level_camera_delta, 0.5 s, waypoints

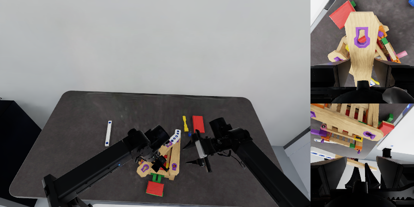R 145 667 288, -74 67 -3, 12 9 -99, 55. L 4 678 275, 19 96 19, -72 1 70, 41. Camera 886, 1 75 66, 100 -2 0

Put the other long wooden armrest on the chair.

R633547590511556463501 L466513548489435507459
